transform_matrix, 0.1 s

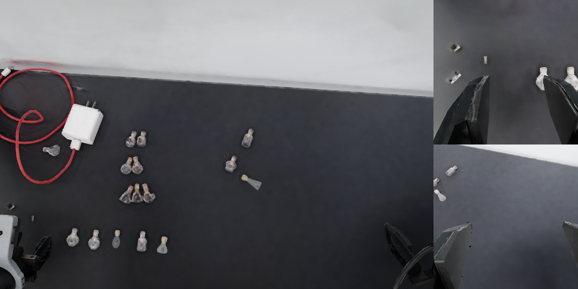R 231 -278 155, 73 32 -60, 35 -93 -6, 80. L 161 281 67, 61 0 -79, 2 -100 2, 45. Camera 135 -12 763, 28 3 -96, 10 -100 0
right matrix: 0.584 0.354 0.731 0.231 0.168 -0.933 0.317 -0.278 0.794 -0.062 -0.604 0.155; gripper: 0.080
left matrix: 0.788 0.021 0.615 0.161 0.027 -1.000 -0.001 0.281 0.615 0.017 -0.789 0.067; gripper: 0.045

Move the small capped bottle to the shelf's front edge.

right matrix: 0.583 0.354 0.731 0.231 0.168 -0.933 0.318 -0.278 0.795 -0.062 -0.604 0.155
left matrix: 0.787 0.030 0.617 0.162 0.029 -1.000 0.011 0.286 0.617 0.009 -0.787 0.068
